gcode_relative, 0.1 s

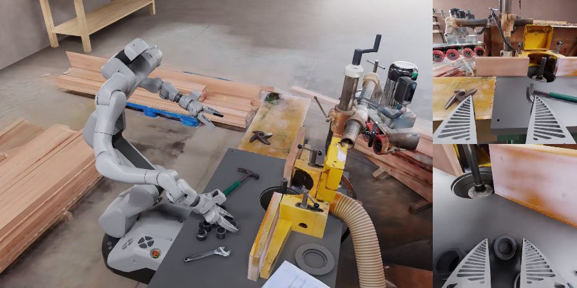R 603 -297 23, 57 38 -73, 54 -84 0, 66. L 331 250 198, 92 -2 -39, -2 -100 1, 119. Camera 955 -1459 1288, -29 77 -56, 94 35 0

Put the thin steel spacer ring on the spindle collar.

T1 G91 G1 X-0.2 Y0.4 Z0.0 A0.0 B0.0 C0.0 S24.6
